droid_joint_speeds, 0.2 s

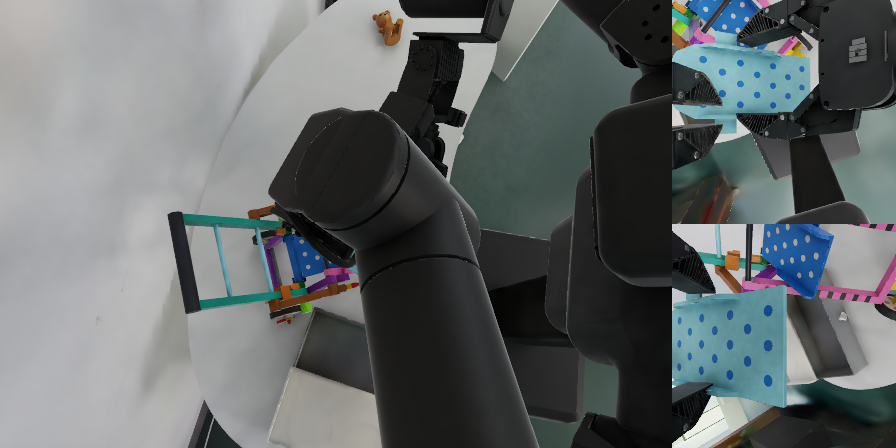R joints -47 -57 33 -136 68 -64 11, 282 9 325, 6 81 -58, -89 31 34, 80. L joints 33 160 61 -115 79 46 -70, 276 40 387, -36 -2 -93, -89 31 34, 18. Camera 329 160 963, 5 -23 -97, -98 -21 0

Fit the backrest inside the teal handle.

[0.00, -0.01, -0.01, 0.00, -0.01, 0.00, 0.00, 0.64, 0.05, -0.01, 0.00, -0.08, 0.10, 0.05, 0.16, 0.84]
